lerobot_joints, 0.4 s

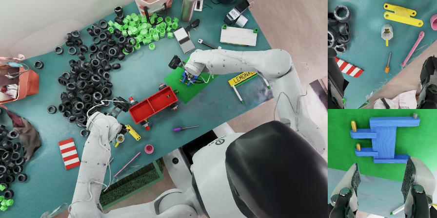R joints 0 -69 -26 -73 12 22 59, 444 -118 81, 1 1 -100, 50 -87 0, 58. L joints -29 -23 33 -107 2 -24 -72, 371 338 256, 0 0 -100, -87 -50 0, 102. Camera 296 130 1265, 4 -2 -100, -48 -88 0
{"right_j1.pos": 0.2, "right_j2.pos": -68.5, "right_j3.pos": -25.8, "right_j4.pos": -73.2, "right_j5.pos": 11.7, "right_j6.pos": 22.2, "right_j7.pos": 59.2, "right_grip.pos": 48, "left_j1.pos": -29.1, "left_j2.pos": -22.8, "left_j3.pos": 32.6, "left_j4.pos": -106.8, "left_j5.pos": 2.1, "left_j6.pos": -23.8, "left_j7.pos": -72.2, "left_grip.pos": 85}

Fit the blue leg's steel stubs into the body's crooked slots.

{"right_j1.pos": -4.6, "right_j2.pos": -71.1, "right_j3.pos": -26.4, "right_j4.pos": -67.1, "right_j5.pos": 11.3, "right_j6.pos": 20.3, "right_j7.pos": 56.3, "right_grip.pos": 48, "left_j1.pos": -29.1, "left_j2.pos": -22.8, "left_j3.pos": 32.6, "left_j4.pos": -106.8, "left_j5.pos": 2.1, "left_j6.pos": -23.8, "left_j7.pos": -72.2, "left_grip.pos": 86}
